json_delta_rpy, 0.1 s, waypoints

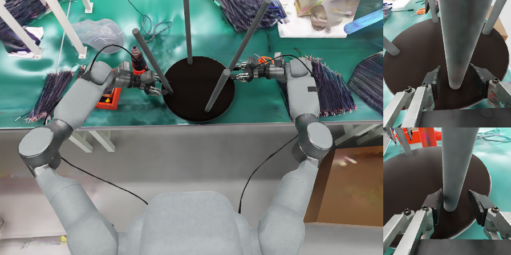R 699 -191 77, 25 86 -43, 95 -31 -7, 41. L 623 63 87, 9 -84 -53, -100 -8 -3, 42. Camera 46 2 1086, 36 -2 -93, -3 -100 1

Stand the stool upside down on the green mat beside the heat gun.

{"right": {"position": {"x": -9.2, "y": 1.2, "z": -12.2}, "rotation": {"roll": -0.3, "pitch": 0.7, "yaw": 1.5}, "grip": 0.42}, "left": {"position": {"x": -4.0, "y": 1.6, "z": -6.5}, "rotation": {"roll": 0.8, "pitch": 0.1, "yaw": -0.6}}}
